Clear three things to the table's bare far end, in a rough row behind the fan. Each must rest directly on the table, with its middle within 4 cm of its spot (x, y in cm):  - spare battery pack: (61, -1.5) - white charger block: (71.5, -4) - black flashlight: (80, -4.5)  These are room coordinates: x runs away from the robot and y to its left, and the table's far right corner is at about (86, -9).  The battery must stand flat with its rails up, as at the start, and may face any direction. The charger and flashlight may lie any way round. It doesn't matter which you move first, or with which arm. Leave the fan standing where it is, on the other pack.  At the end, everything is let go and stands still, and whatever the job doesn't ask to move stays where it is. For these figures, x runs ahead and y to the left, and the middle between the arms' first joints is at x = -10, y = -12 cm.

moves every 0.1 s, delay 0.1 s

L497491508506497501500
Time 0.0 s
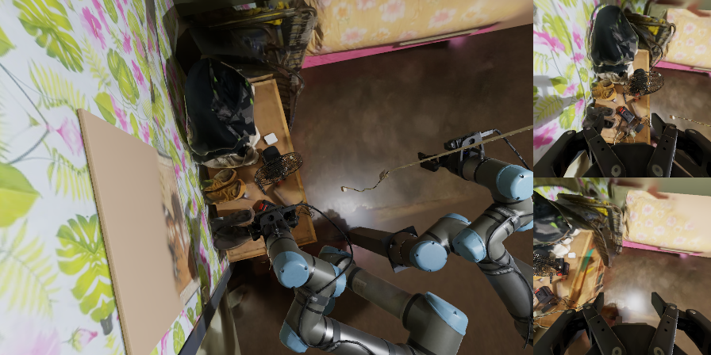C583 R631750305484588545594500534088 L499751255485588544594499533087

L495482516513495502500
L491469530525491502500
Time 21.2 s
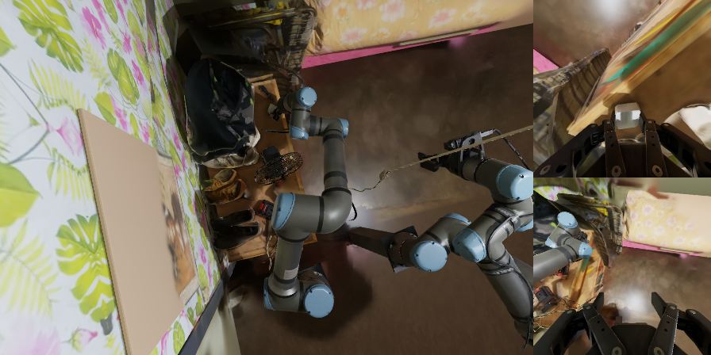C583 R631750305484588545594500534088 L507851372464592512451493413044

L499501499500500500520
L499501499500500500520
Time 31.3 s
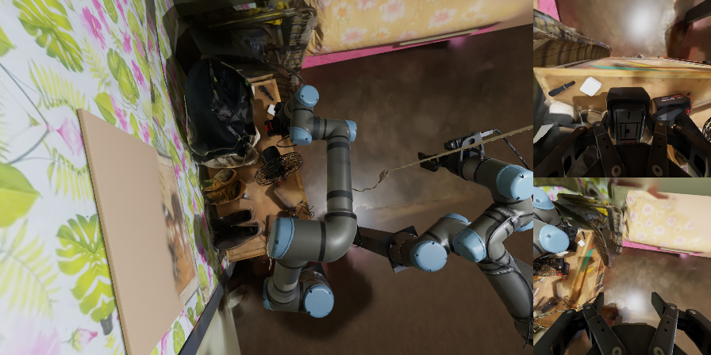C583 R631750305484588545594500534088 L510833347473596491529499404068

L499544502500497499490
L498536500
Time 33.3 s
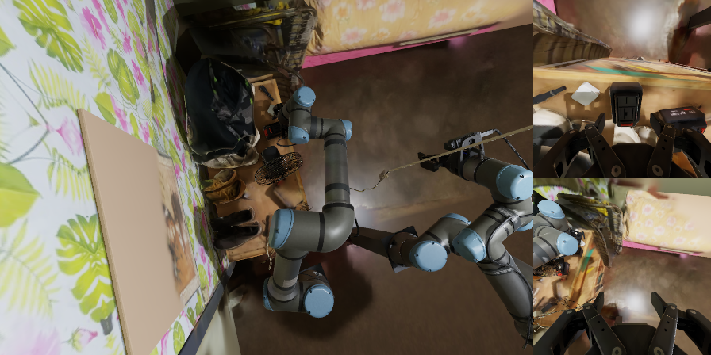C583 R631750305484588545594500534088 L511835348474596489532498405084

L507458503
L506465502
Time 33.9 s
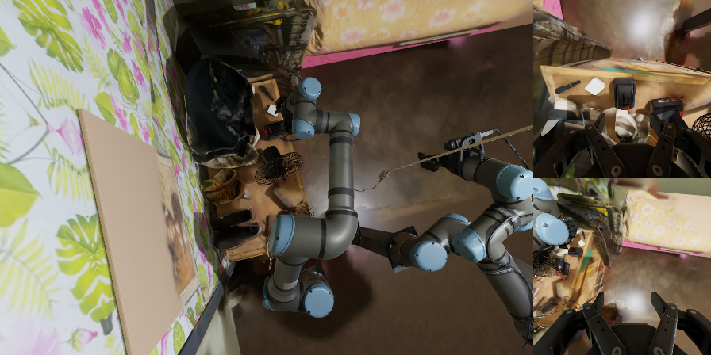C583 R631750305484588545594500534088 L513822349474596489532498405084

L501498500
hold
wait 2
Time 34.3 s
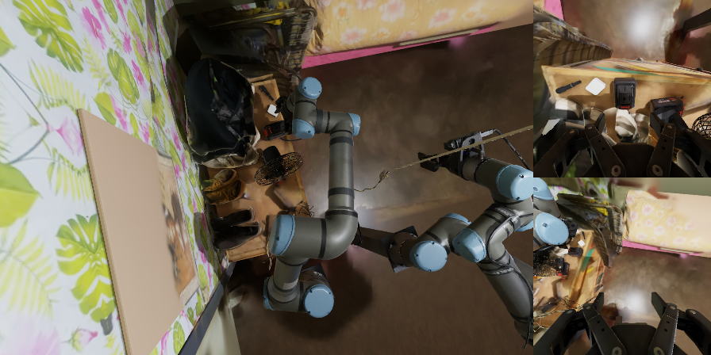C583 R631750305484588545594500534088 L513822349474596490532498405084

hold
hold
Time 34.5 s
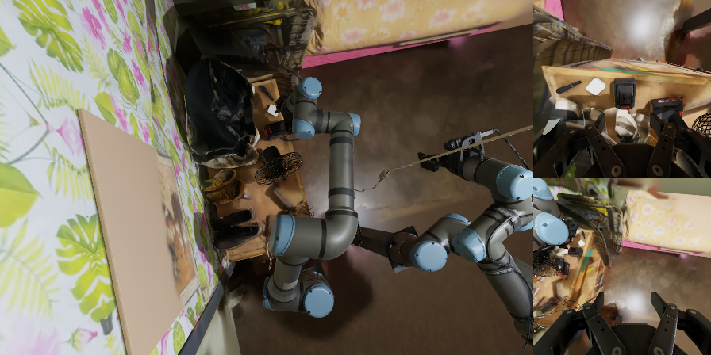C583 R631750305484588545594500534088 L513821349474596490532499405084

hold
hold
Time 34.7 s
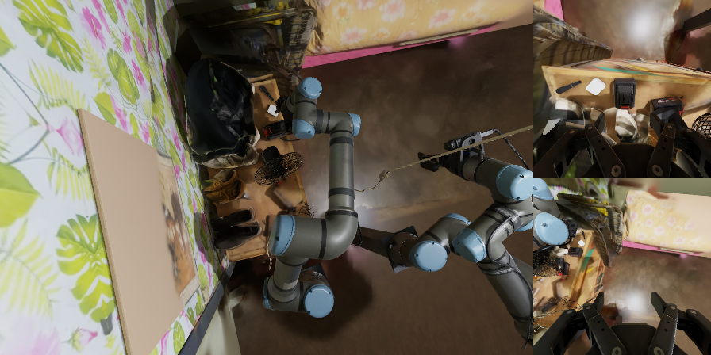C583 R631750305484588545594500534088 L513821349474596490532499405084

hold
hold
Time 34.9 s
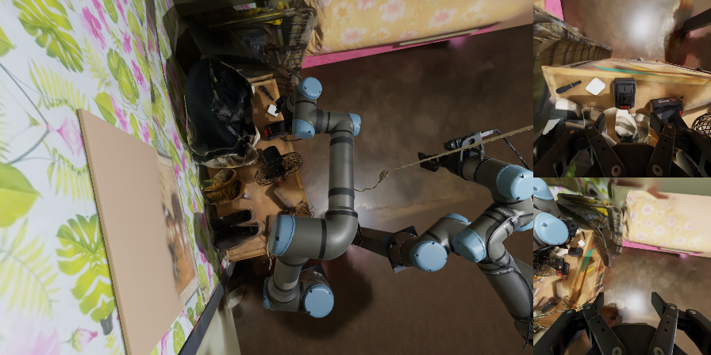C583 R631750305484588545594500534088 L513821349474596490532498405084

hold
hold
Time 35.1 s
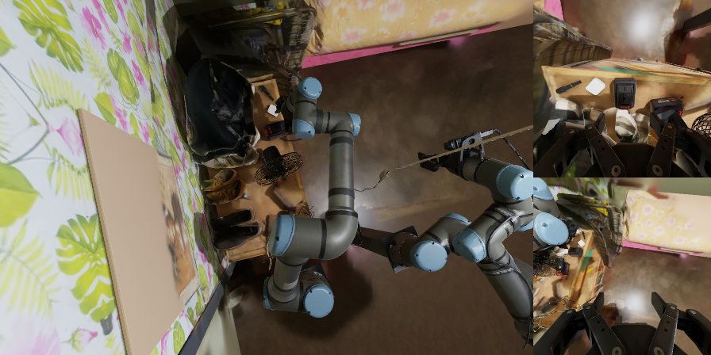C583 R631750305484588545594500534088 L513821349474596490532498405084

hold
hold
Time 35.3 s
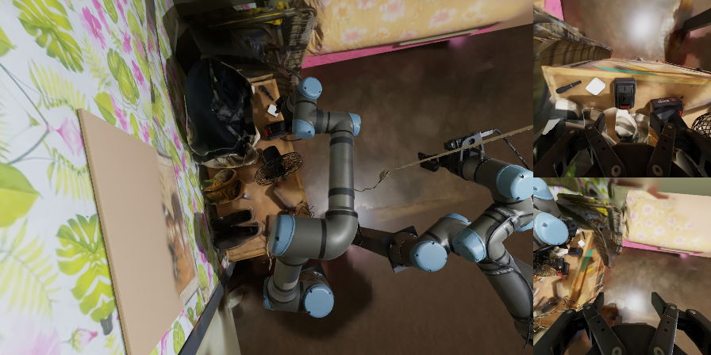C583 R631750305484588545594500534088 L513821349474596490532498405084

hold
hold
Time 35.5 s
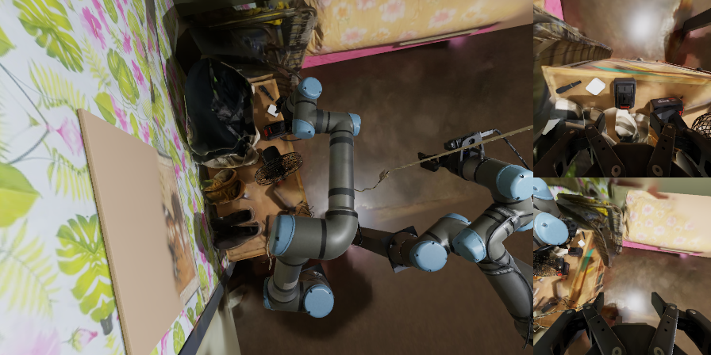C583 R631750305484588545594500534088 L513821349474596490532498405084

done
